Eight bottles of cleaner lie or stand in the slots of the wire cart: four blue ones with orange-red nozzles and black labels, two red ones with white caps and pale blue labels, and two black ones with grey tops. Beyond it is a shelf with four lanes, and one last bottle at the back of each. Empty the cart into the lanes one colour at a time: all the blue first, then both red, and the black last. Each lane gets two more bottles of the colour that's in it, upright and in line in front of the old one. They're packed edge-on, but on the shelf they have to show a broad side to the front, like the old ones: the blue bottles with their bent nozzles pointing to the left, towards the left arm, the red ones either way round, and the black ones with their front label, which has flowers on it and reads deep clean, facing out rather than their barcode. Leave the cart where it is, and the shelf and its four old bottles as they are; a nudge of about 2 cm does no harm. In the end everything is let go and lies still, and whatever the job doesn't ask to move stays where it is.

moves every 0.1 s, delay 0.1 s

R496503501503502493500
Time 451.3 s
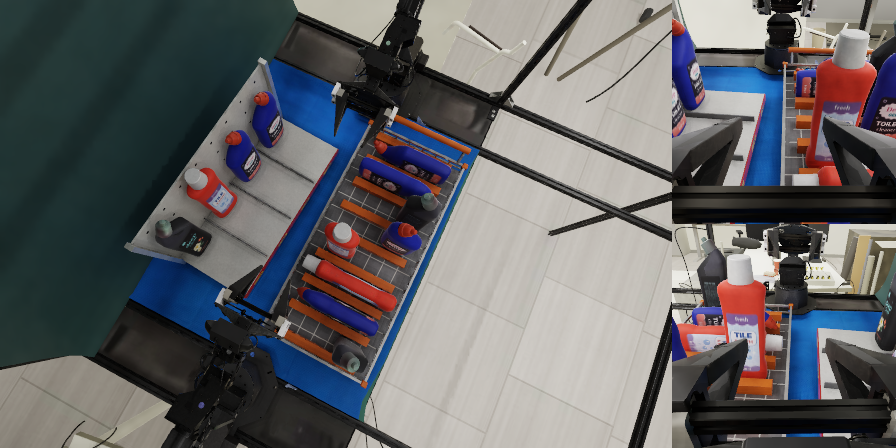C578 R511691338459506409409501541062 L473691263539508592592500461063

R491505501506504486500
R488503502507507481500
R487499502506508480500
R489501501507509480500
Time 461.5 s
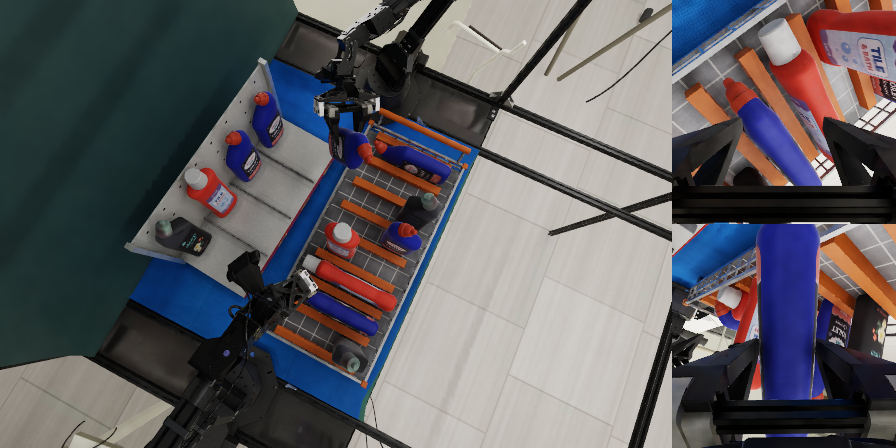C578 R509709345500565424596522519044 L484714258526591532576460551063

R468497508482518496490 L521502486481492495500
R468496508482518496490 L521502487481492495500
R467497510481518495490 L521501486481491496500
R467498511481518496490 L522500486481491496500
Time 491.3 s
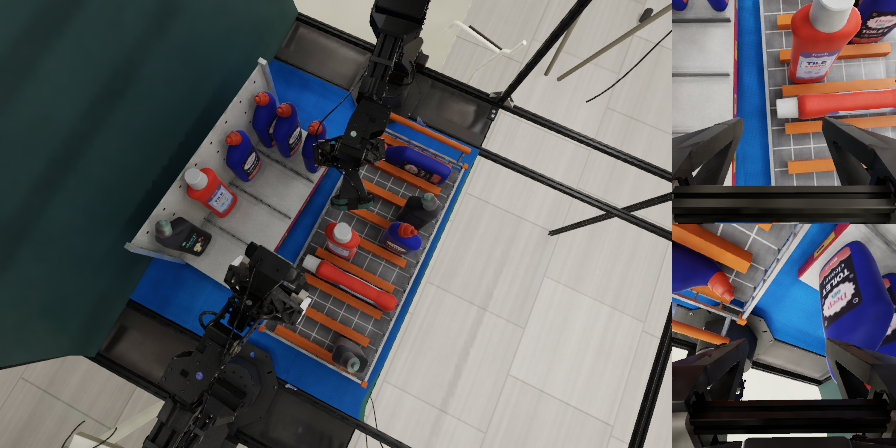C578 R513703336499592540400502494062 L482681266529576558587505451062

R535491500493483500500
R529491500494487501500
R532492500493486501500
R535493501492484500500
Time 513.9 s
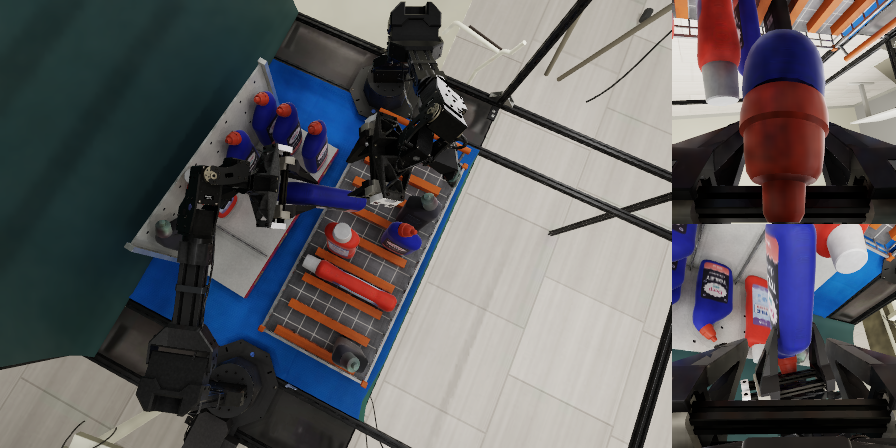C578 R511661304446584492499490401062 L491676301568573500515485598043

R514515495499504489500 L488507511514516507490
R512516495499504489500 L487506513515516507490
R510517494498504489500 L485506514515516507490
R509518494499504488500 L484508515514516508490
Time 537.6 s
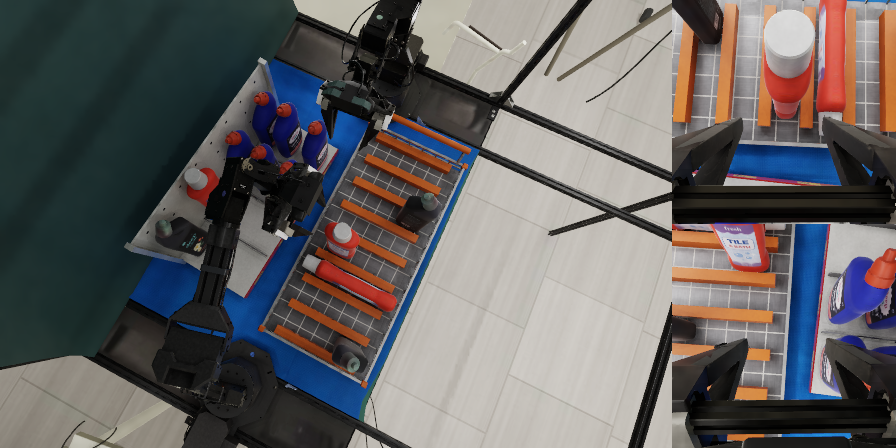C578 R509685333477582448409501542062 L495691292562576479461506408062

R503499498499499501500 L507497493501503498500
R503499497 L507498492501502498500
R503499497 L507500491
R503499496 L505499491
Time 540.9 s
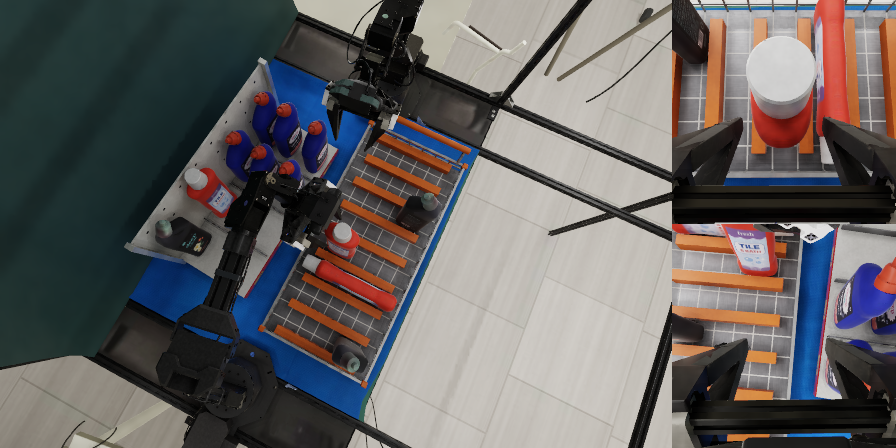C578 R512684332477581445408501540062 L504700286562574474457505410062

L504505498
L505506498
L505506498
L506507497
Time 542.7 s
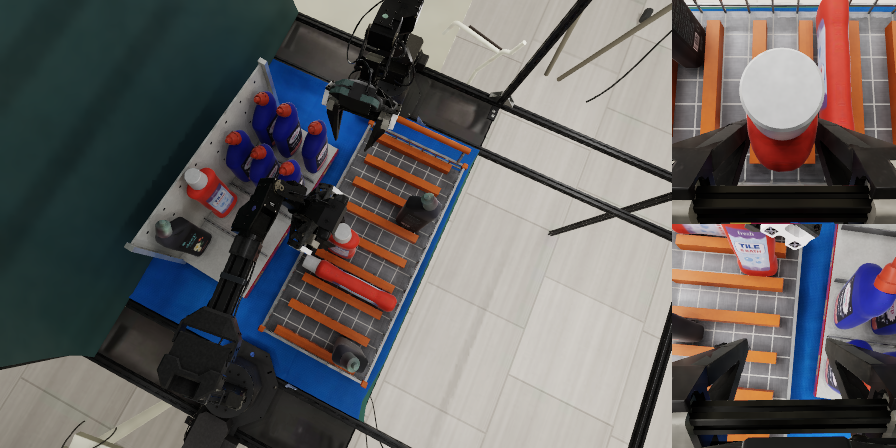C578 R512684332477581445408501540062 L507704285562574475458505410044

L500472501
L495458504502496499490
L490449506503492499490
L481455509503485498490
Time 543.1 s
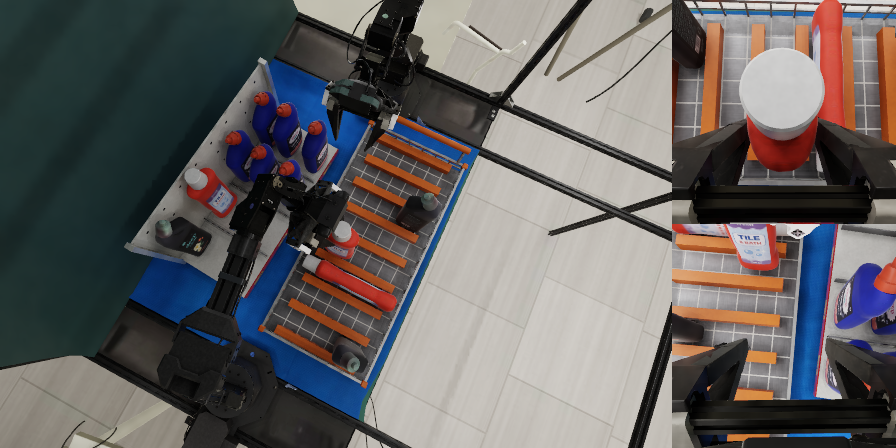C578 R512684332477581445408501540062 L506698285561575475459503409044

L471461512504479498490
L466472514504476498490
L466481512502476499490
L467487511502476499490
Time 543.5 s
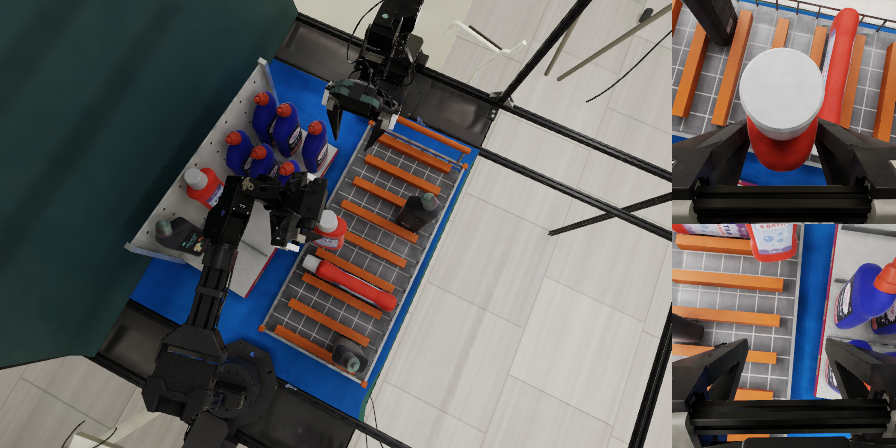C578 R512684332477581445408501540062 L498687288565575491481504402044

L467489511501476499490
L466490511502475499490
L465492511502475499490
L465494511502475499490
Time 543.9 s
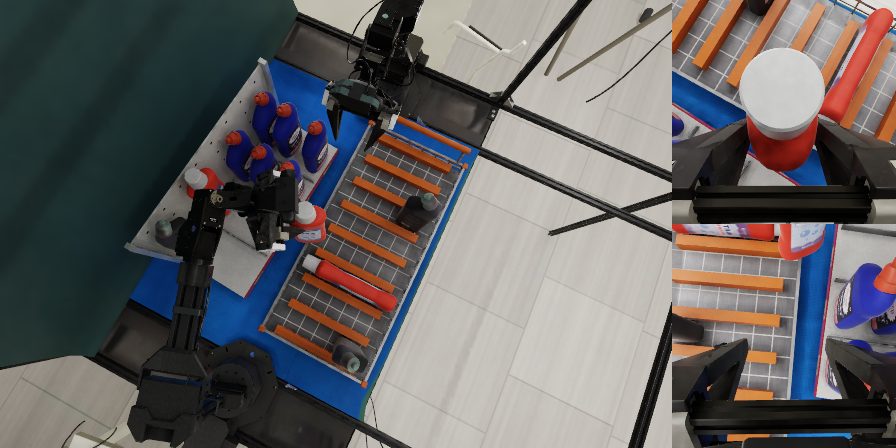C578 R512684332477581445408501540062 L487686291564576510510504401044

L465495511501476499490
L465495511501476499490
L464497511501476500490
L463498512502475500490
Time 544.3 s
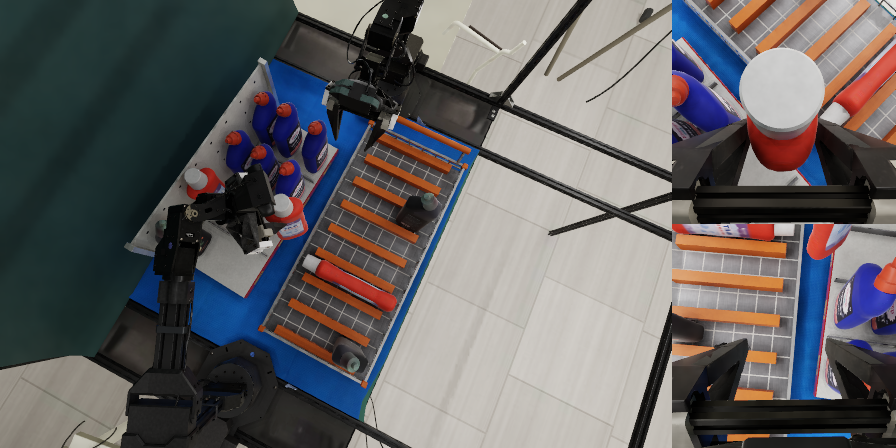C578 R512684332477581445408501540062 L477686294560576525534504406044

L463498512503475500490
L464499513503475499490
L463499514503475499490
L461502516503475499490
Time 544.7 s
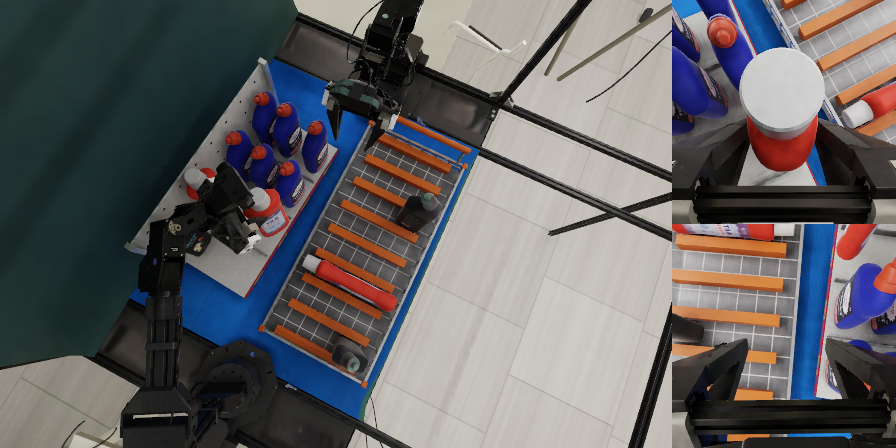C578 R512684332477581445408501540062 L463687298548576543562504422044

L460504516503476499490
L472502512503484500490
L476504511503487500490
L479507510503488500490
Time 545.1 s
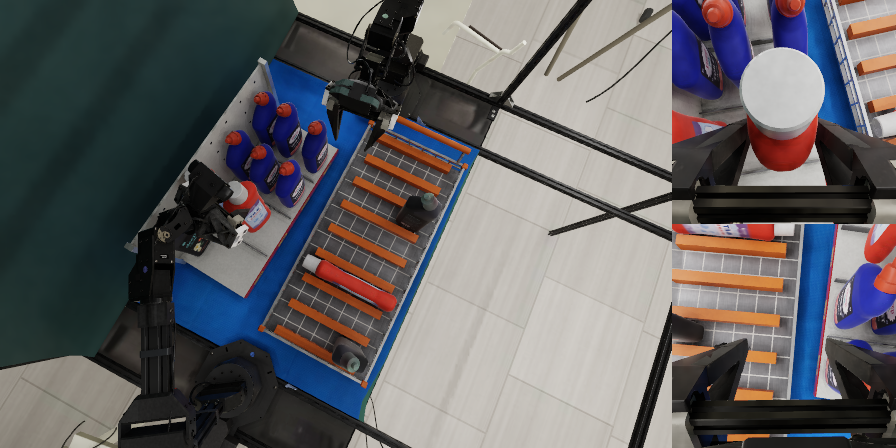C578 R512684332477581445408501540062 L452690302537576554579505439044

L479509510503489500490
L479507509503490500490
L483502507502492500490
L489502506502495500490
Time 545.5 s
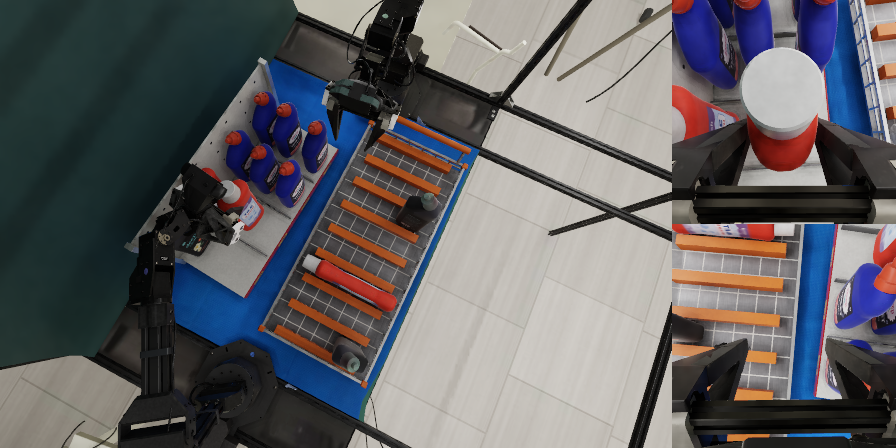C578 R512684332477581445408501540062 L448694304532575558584505446044

L492503506502497500490
L492504506502497500490
L492504506502497499490
L492505506502497500490
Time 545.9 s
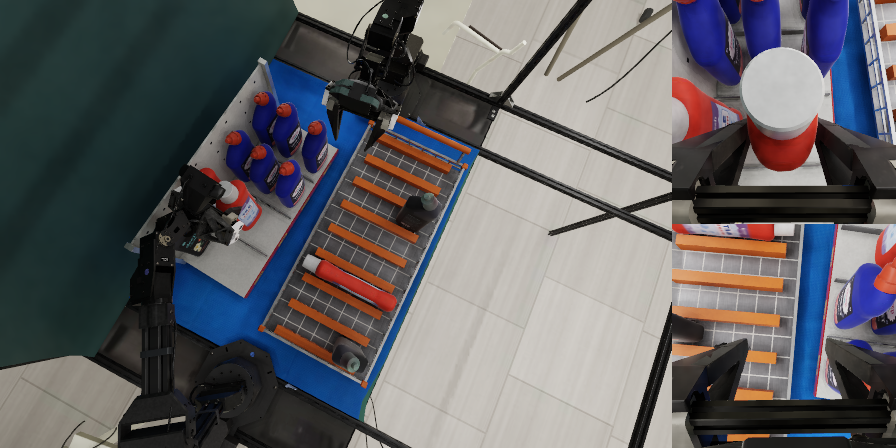C578 R512684332477581445408501540062 L446696304530575559586505449044

L492506506
L492505506
L494503506
L493500506
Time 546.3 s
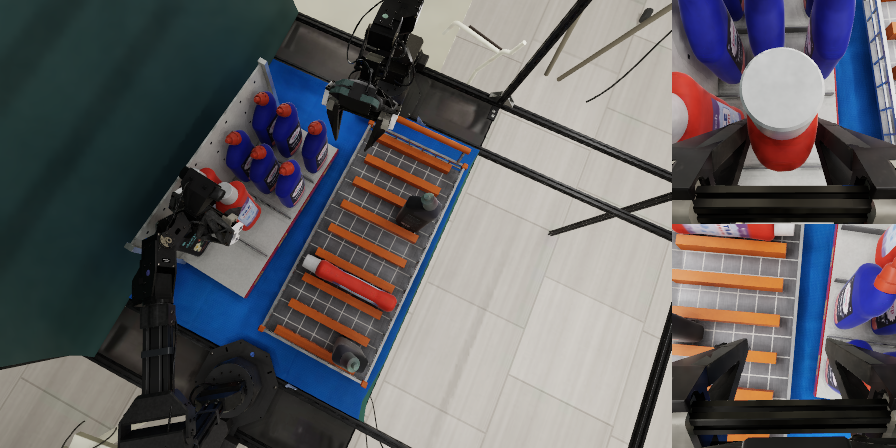C578 R512684332477581445408501540062 L445698304530575560586506450044

L494500506
L494500506
L494500506
L495500505
L495499506
L494500506
L494500506
L494500506
L494500506
L495500506
L495500506
L490506508500497499490
L487512509499496498490
L486517510499496499490
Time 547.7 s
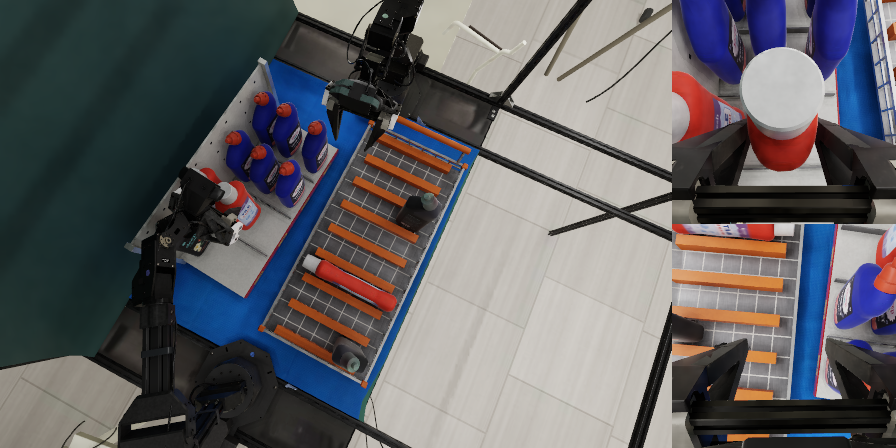C578 R512684332477581445408501540062 L445699304530574560586506450044

L488517509499497499490
L491515508
L492513507
L492512507
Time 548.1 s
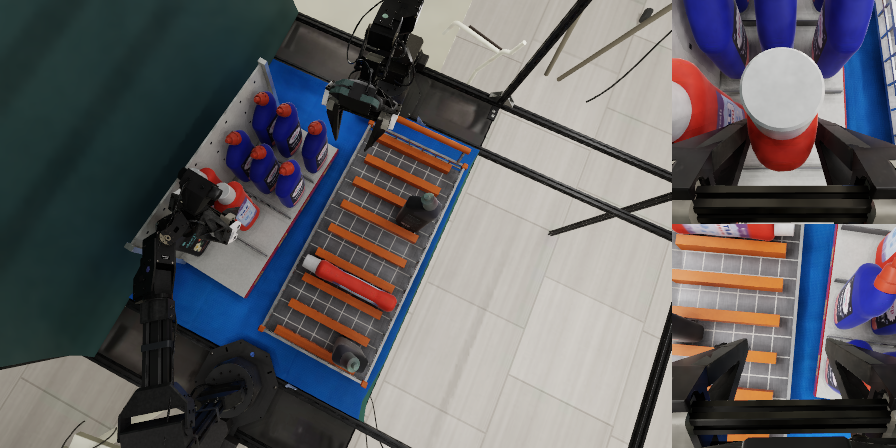C578 R512684332477581445408501540062 L443704305529575559587505451044

L492510507
L495508504
L498505502
L499504501
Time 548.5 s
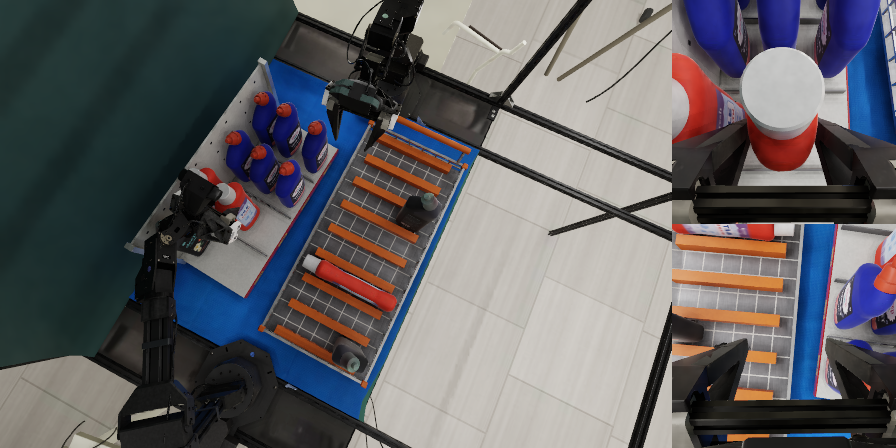C578 R512684332477581445408501540062 L442706306529575560587504452044

L498504501
L497504502
L497505502
L497505502
L497504502
L498504502
L498504502
L498505502
L498504502
L498504502
L498504502
L498505502
L497505502
L498504502
L498504502
L497504502499499500519
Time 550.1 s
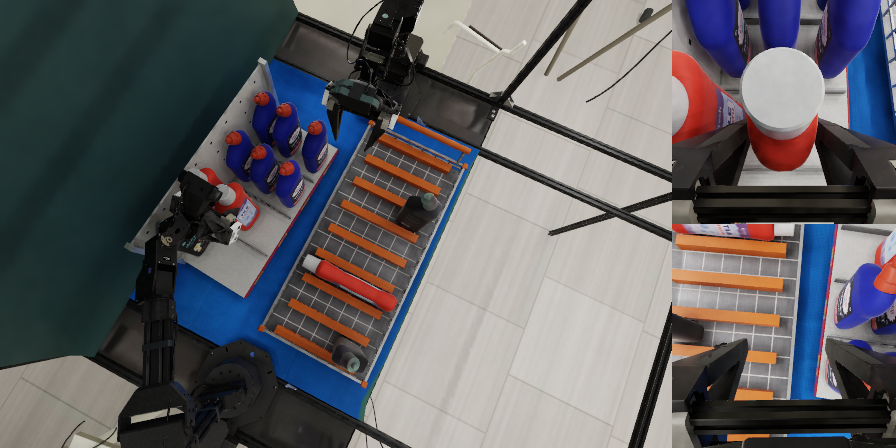C578 R512684332477581445408501540062 L442706306529574560588504452044

L498504502499499500519
L498504502499499500516
L498505502
L498505502
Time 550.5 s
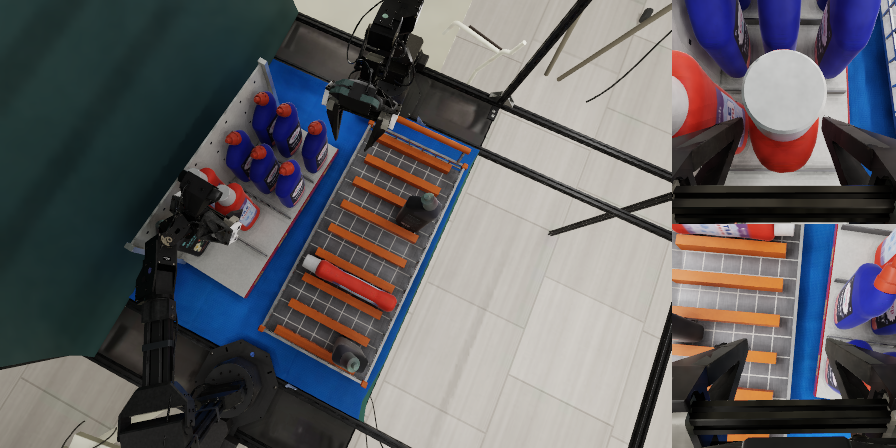C578 R512684332477581445408501540062 L442706306529574560588504452061

L498504502
L497505502
L494492496
L491480490499498500500
L489465483497495500500
L486455479496493500500
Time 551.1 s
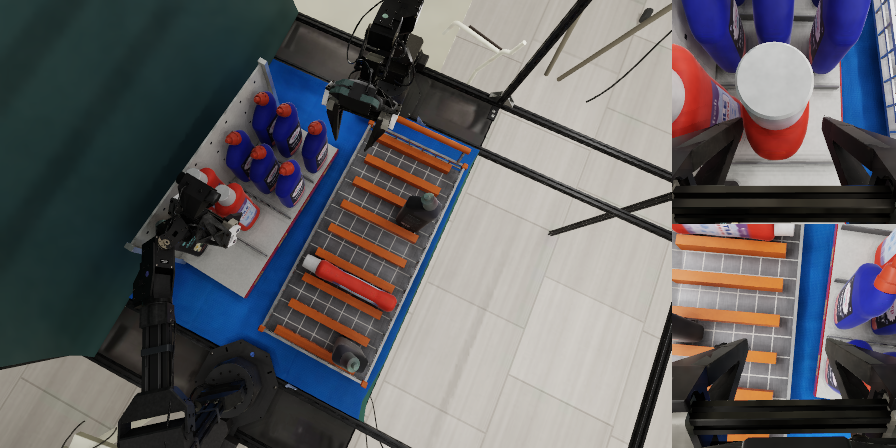C578 R512684332477581445408501540062 L442703302529575559588502453062

L494465479492489499500
L502477479488486497500
L512492483486485496500
L519500486485486495500
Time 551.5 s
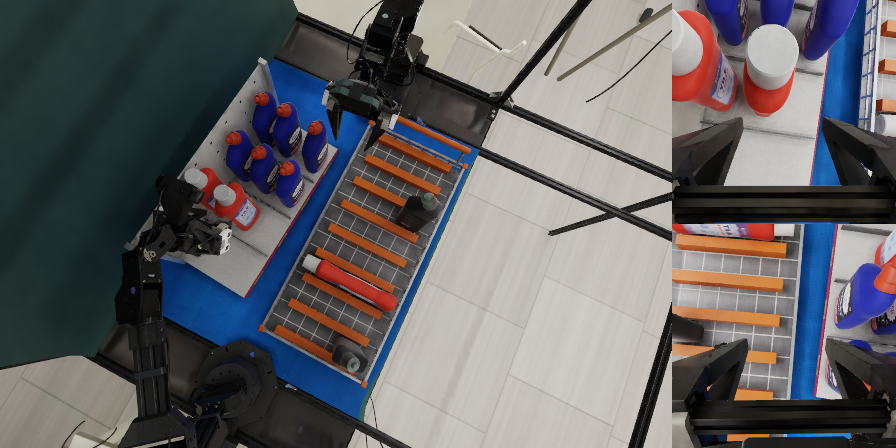C578 R512684332477581445408501540062 L440693295525580555594495465062

L523506489485487495500
L524510491485487496500
L525512491485486496500
L526515492484486496500
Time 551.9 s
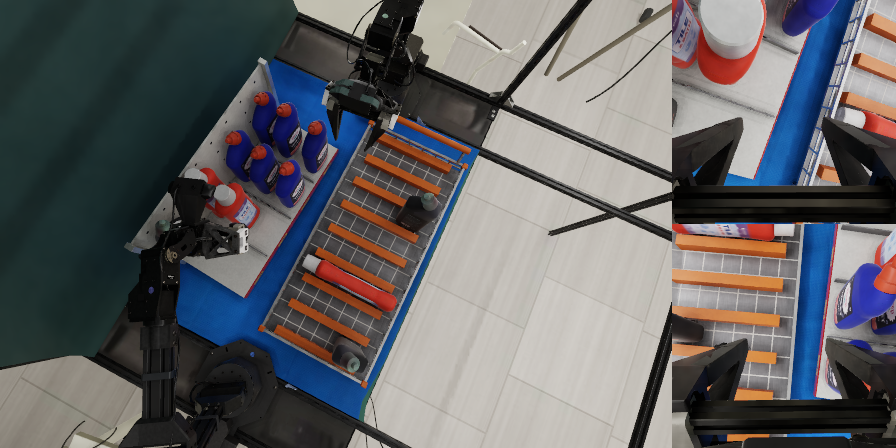C578 R512684332477581445408501540062 L450695288522588541597481488062

L526518493484486496500
L527520492483486496500
L528520492484486496500
L528521491483486497500
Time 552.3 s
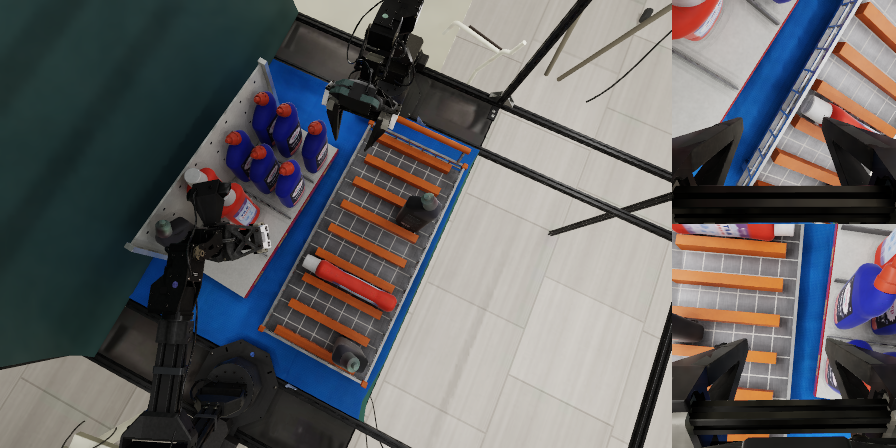C578 R512684332477581445408501540062 L459699284523593529596474509062

L528522491483485497500
L529524490482485497500
L529524489482485497500
L530524489482486497500
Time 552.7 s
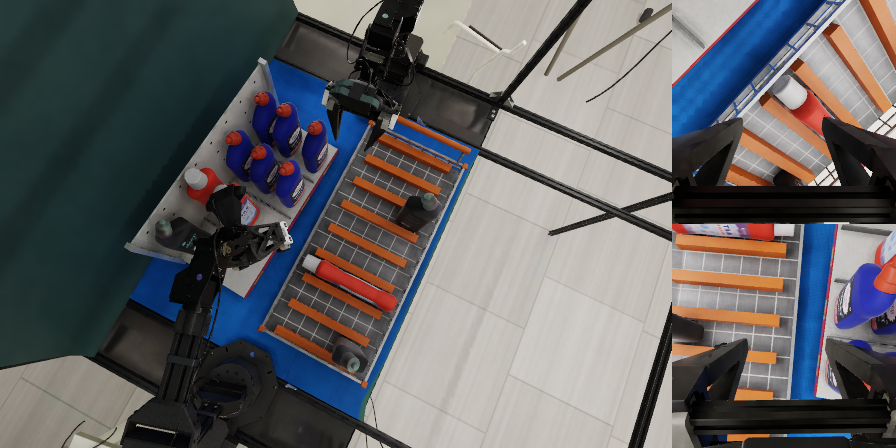C578 R512684332477581445408501540062 L469704280524596516590472533062

L531524488482486497500
L531523488482485498500
L531523488482485498500
L532523487482485498500
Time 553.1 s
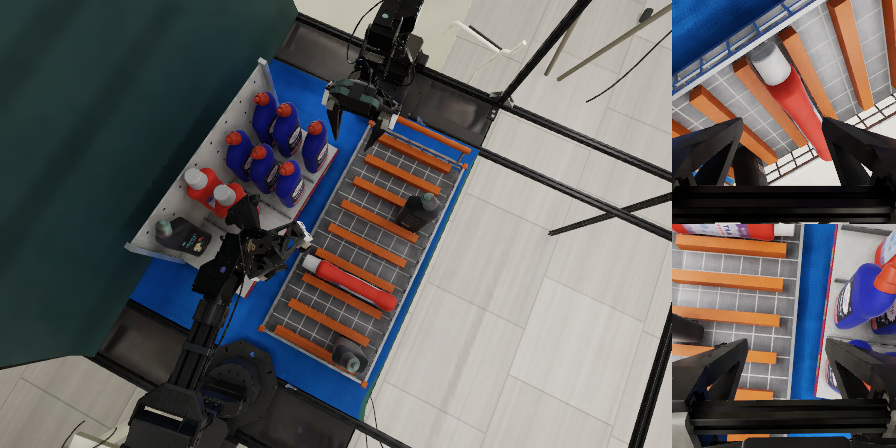C578 R512684332477581445408501540062 L482710275529596499578477558062

L531523487482485498500
L533523487482485498500
L533524487482485498500
L534526487482486498500
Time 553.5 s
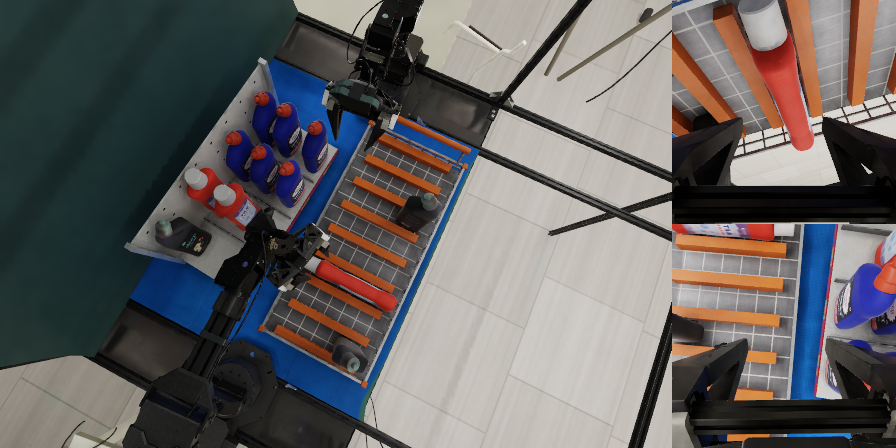C578 R512684332477581445408501540062 L492715270534593488566486574062

L522520492488491500500
L518521493491493501500
L516522493492494501500
L517523492492494500500
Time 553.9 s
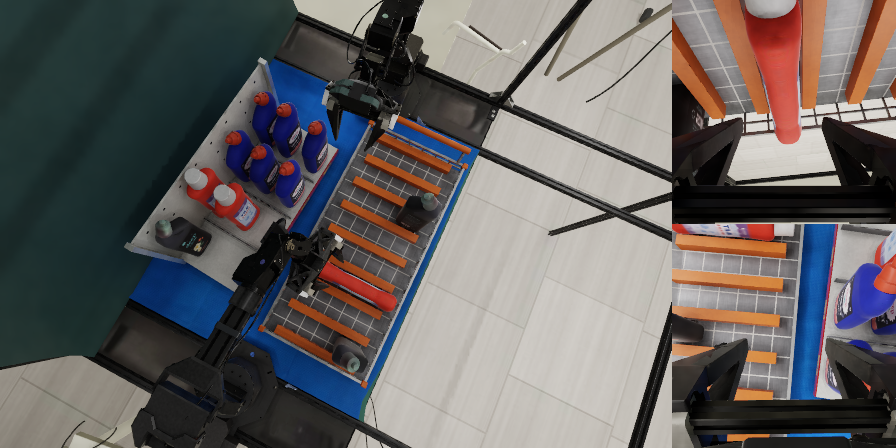C578 R512684332477581445408501540062 L502721266539590478554497584062

L514522493492495501500
L509517496494496501500
L506516497496498502500
L504516497497499502500
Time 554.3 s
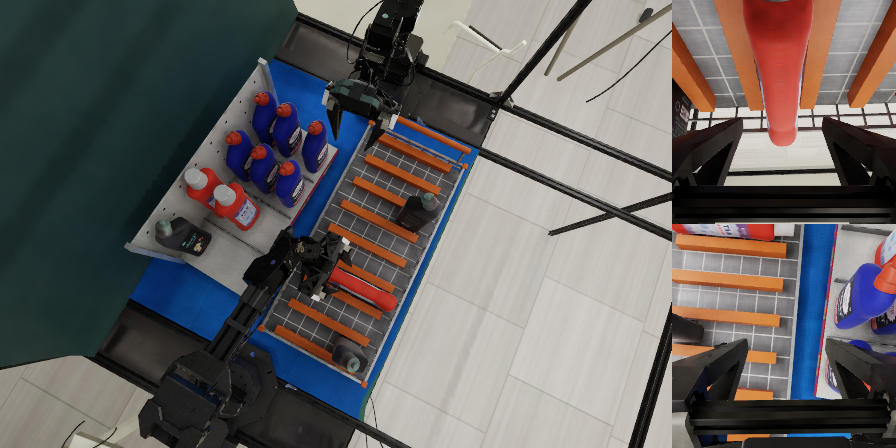C578 R512684332477581445408501540062 L507725264541588475549501587062

L504517497498500502500
L503516497
L503515497
L502515497497500502500
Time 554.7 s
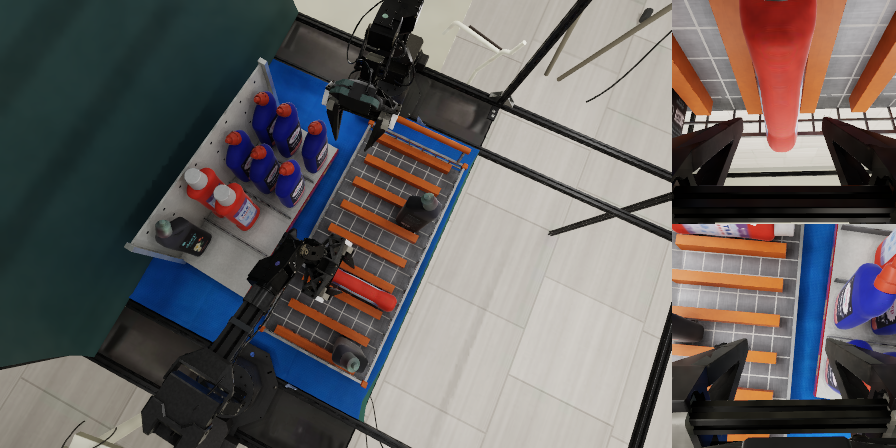C578 R512684332477581445408501540062 L509727263541588475549502587062

L502514497497500501500
L501512498
L500511499
L499509499
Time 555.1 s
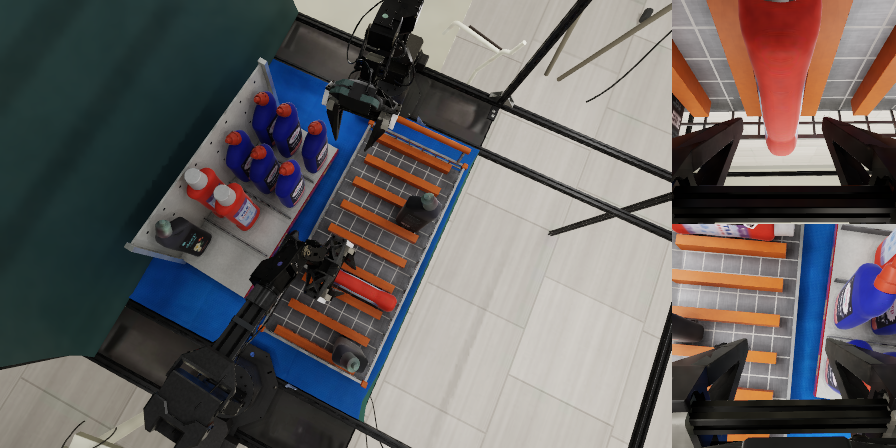C578 R512684332477581445408501540062 L510729262542587474548503588062

L499508499
L498509499
L498509499
L499509499
L499508499
L498508499
L498508499
L498508499
L499508500
L499508499
L499505499
L498505500
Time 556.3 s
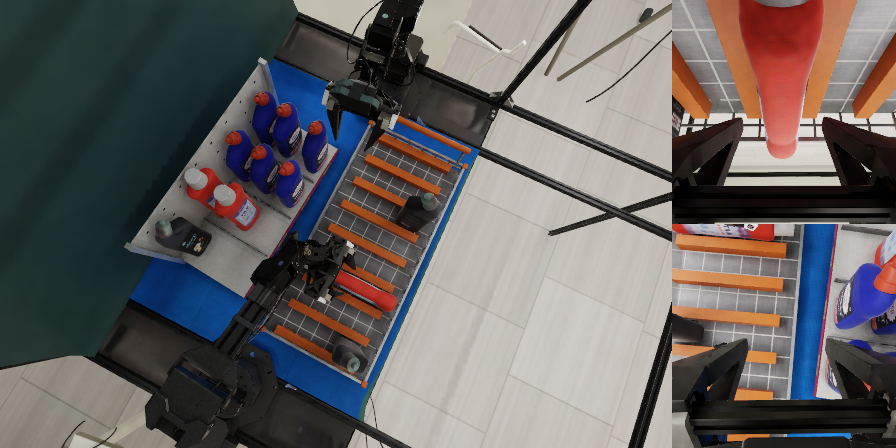C578 R512684332477581445408501540062 L510730262542587474548503588062

L499505500
L499505500
L499505500
L498505500
L499505500
L499506500
L499505500
L499505500
L502511498500500502500
L505517496
L504515496
L503514496
L503514497
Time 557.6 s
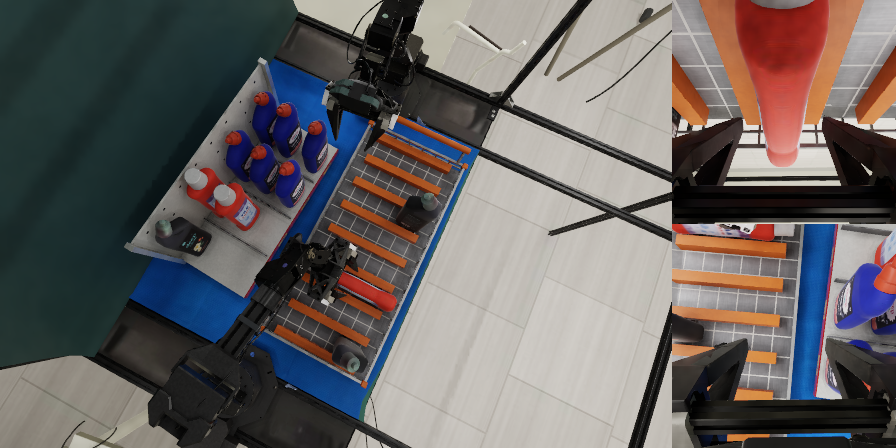C578 R512684332477581445408501540062 L512733261541588474548503588062

L504515497
L504514496500500502500
L504513497
L503513497
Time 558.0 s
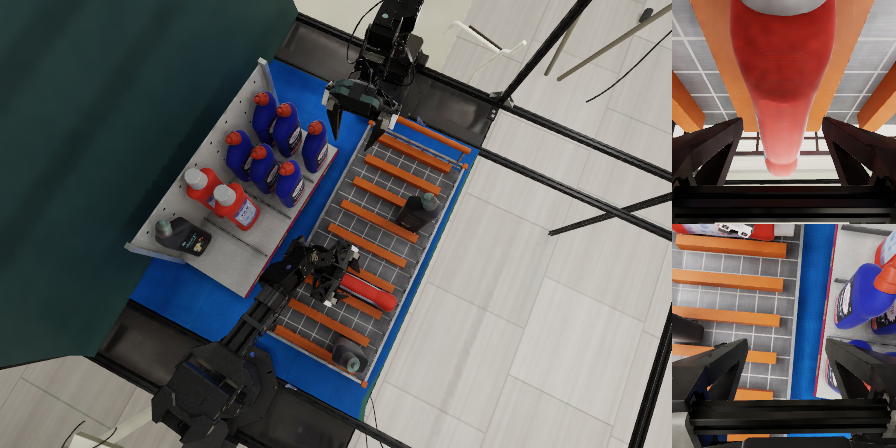C578 R512684332477581445408501540062 L513736261541588475548503588062

L502513497
L501511498
L500509499
L500506498
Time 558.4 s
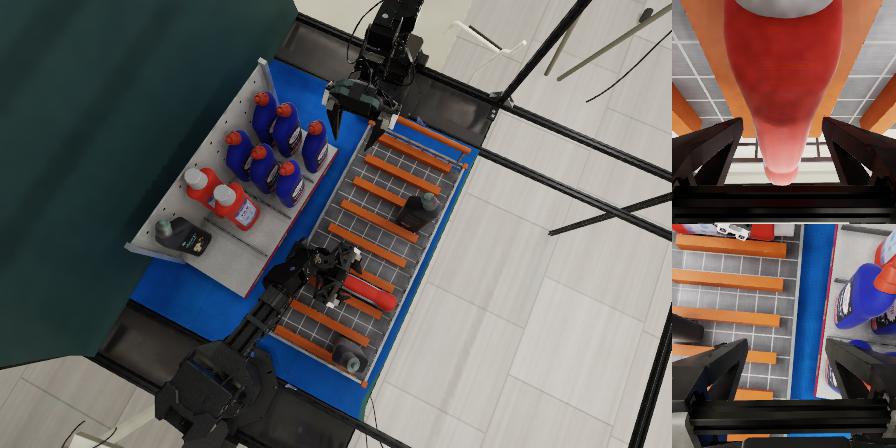C578 R512684332477581445408501540062 L514739260541588476547503588062

L499505499
L499505499
L499505499
L499505498
L499505499
L499505499
L499505499
L499504499
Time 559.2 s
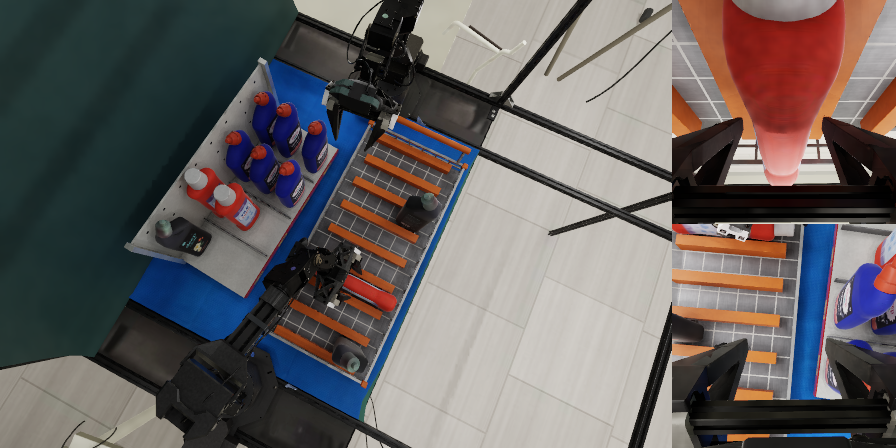C578 R512684332477581445408501540062 L515739260540588475547503588062

L498503499
hold
hold
hold
L500500501500500500460
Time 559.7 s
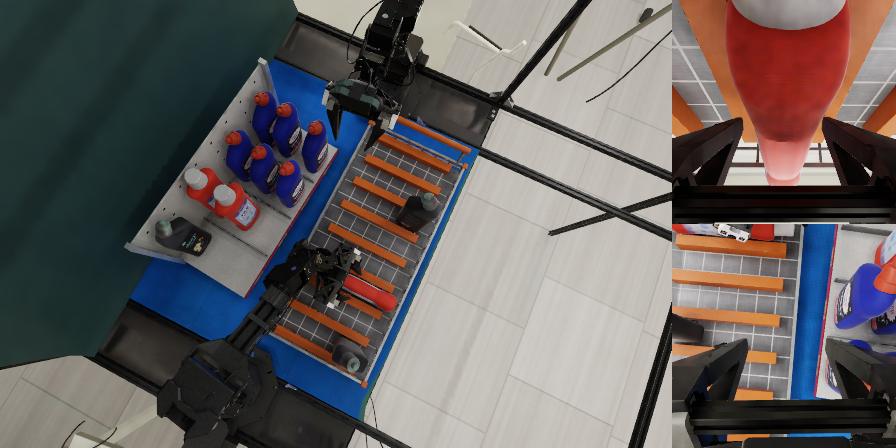C578 R512684332477581445408501540062 L514740260540588475548504588062

L500500501500500500460
L500500501500500500460
L500500501500500500460
L500500501500500500460
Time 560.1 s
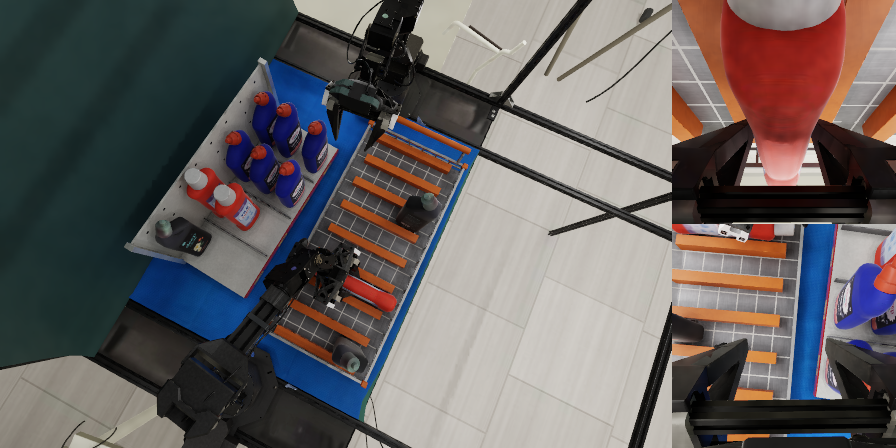C578 R512684332477581445408501540062 L514740260540588475547504588041

L500500501500500500460
L500486501
L501472502
L497457506505503498490
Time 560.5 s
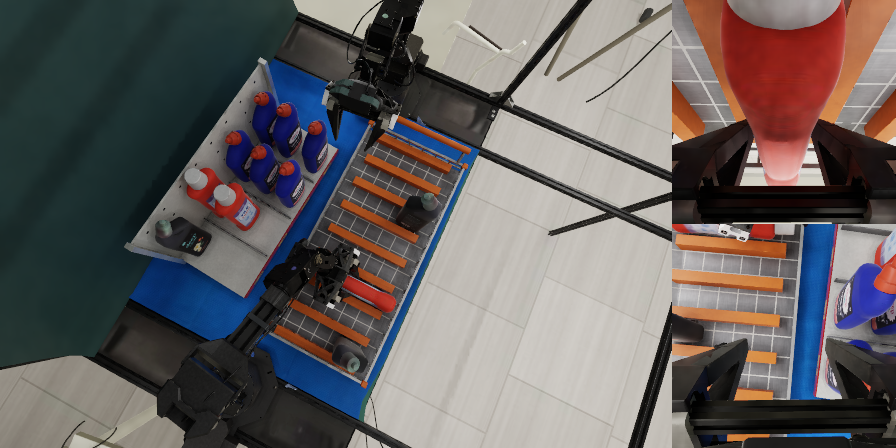C578 R512684332477581445408501540062 L514740259538588473547506588041

L495442511511505496490
L488446515517508495490
L481454520521510495490
L477464523523510496490
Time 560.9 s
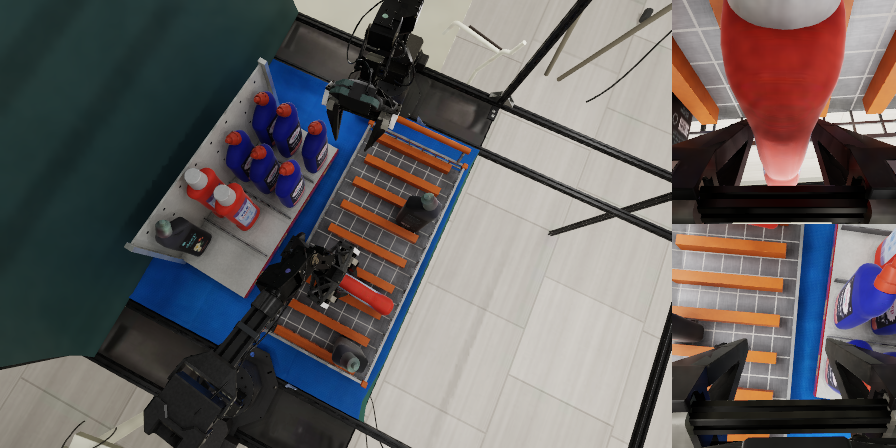C578 R512684332477581445408501540062 L511728260536591478555498583041

L476469523523510496490
L476474521523510496490
L475477519522510497490
L474477519523510498490
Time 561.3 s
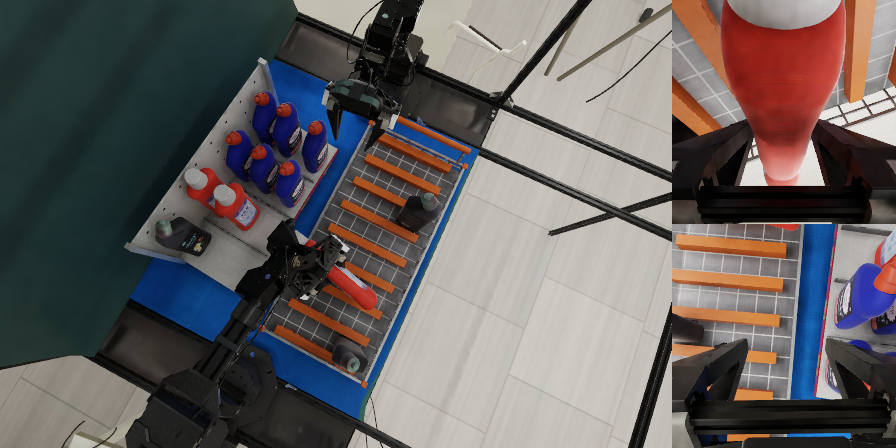C578 R512684332477581445408501540062 L504722267537593493566480573041

L475477519523510498490
L476477519523510498490
L476477519523510498490
L476477519523509499490
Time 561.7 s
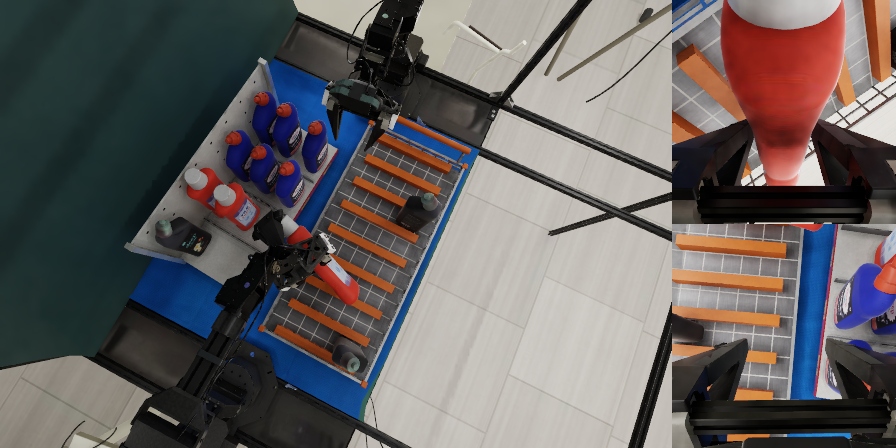C578 R512684332477581445408501540062 L494718273538592512577462552041

L476477519523509499490
L477477518523509499490
L478477518523509499490
L478475518523508500490
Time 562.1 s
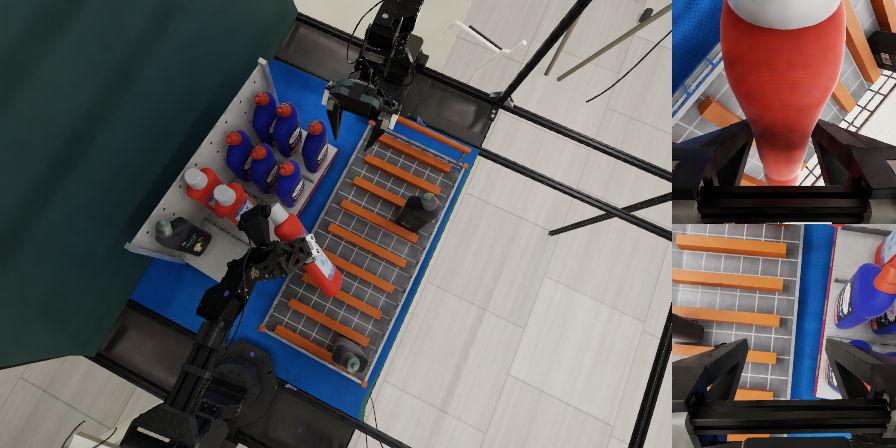C578 R512684332477581445408501540062 L486714278540587528583453529041

L478475518524508500490
L479475517524508501490
L479476517524507501490
L480477516524507502490
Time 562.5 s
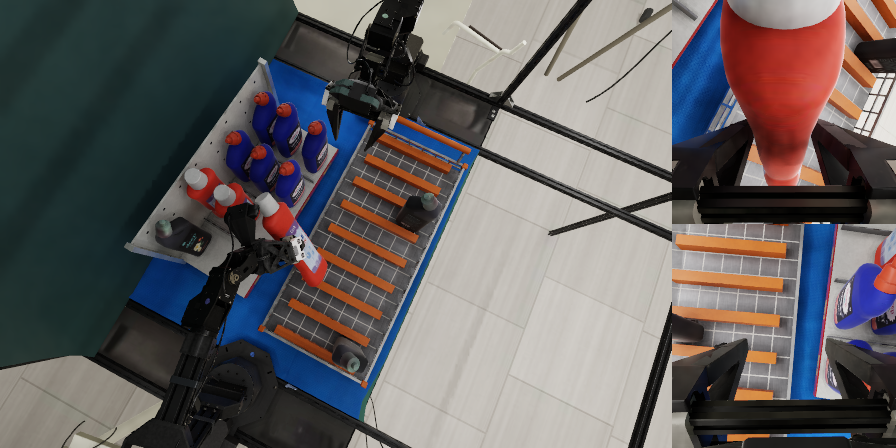C578 R512684332477581445408501540062 L480710283542581541587451508041

L480478516524507502490
L481482516523507503490
L481485516523506504490
L482490515522505505490
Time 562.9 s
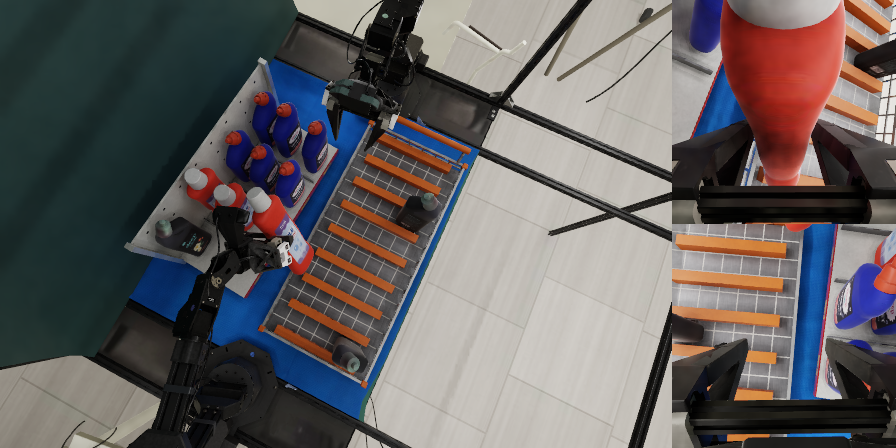C578 R512684332477581445408501540062 L474706287545570555588456484041

L483494515520505505490
L484498514519504505490
L484501513517503506490
L484506513515502507490
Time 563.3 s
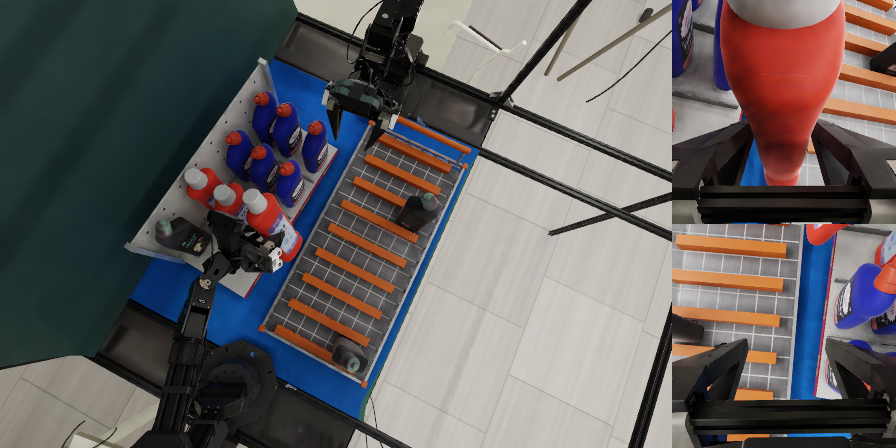C578 R512684332477581445408501540062 L468707291546559567589473463041

L486508513514502507490
L489505510509500503490
L490504508507499503490
L491503509508499504490
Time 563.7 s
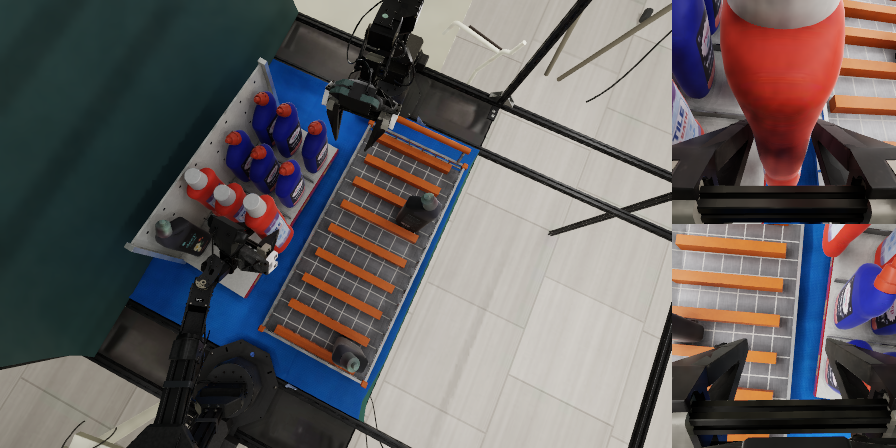C578 R512684332477581445408501540062 L465711293544553572589487456041

L491503509508500504490
L493500507506499501490
L492499506505498501490
L493499506505499502490
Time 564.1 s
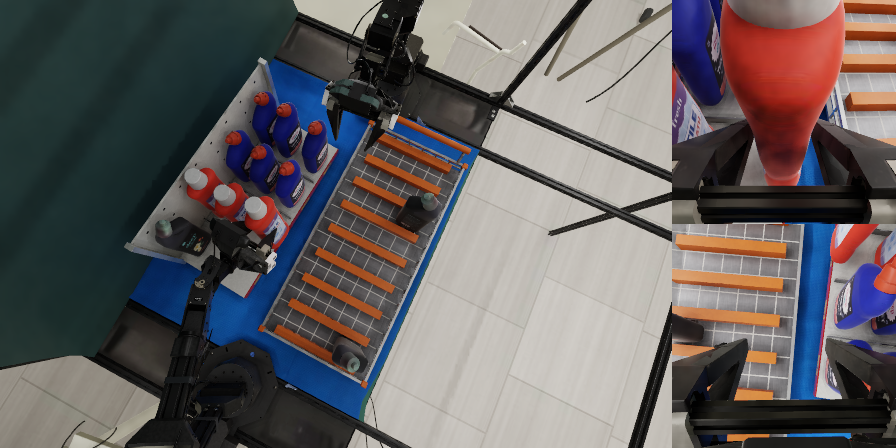C578 R512684332477581445408501540062 L463714295542550575588496453041

L493501506505500503490
L492502507505499503490
L493500507505499502490
L494498505504498500490
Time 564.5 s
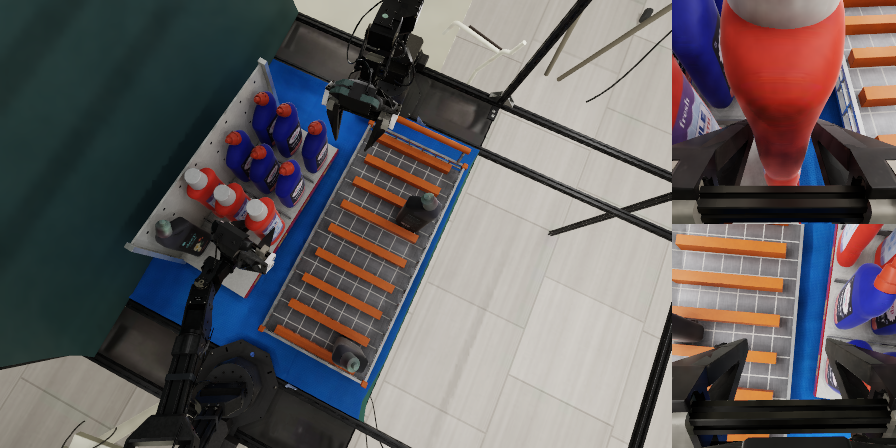C578 R512684332477581445408501540062 L462716296541549577587504452041

L496496504
L497494504
L497494504
L498494503
